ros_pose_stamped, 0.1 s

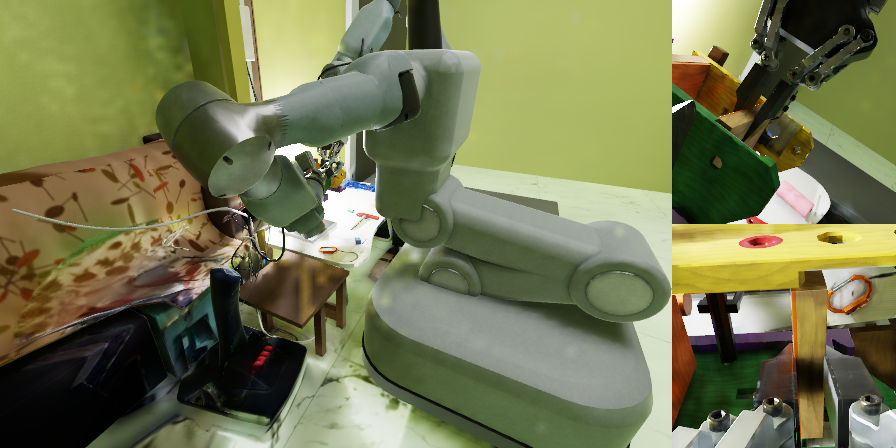R 302 -59 227, 3 27 -96, -100 5 -2, 12. L 263 7 287, 36 -93 7, -82 -28 50, 101. Camera -223 800 567, 44 -77 -46, -87 -49 -1
right_pose: {position: {x: 0.3016, y: -0.0592, z: 0.2265}, orientation: {x: -0.684, y: 0.716, z: 0.088, w: 0.106}}
right_gripper: {position: 0.0120}
left_pose: {position: {x: 0.2627, y: 0.0075, z: 0.2875}, orientation: {x: 0.642, y: -0.229, z: 0.476, w: 0.556}}
left_gripper: {position: 0.1009}

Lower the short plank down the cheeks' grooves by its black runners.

right_pose: {position: {x: 0.3110, y: -0.0598, z: 0.2265}, orientation: {x: -0.684, y: 0.716, z: 0.088, w: 0.106}}
right_gripper: {position: 0.0000}
left_pose: {position: {x: 0.2630, y: 0.0076, z: 0.2874}, orientation: {x: 0.642, y: -0.229, z: 0.476, w: 0.556}}
left_gripper: {position: 0.1014}
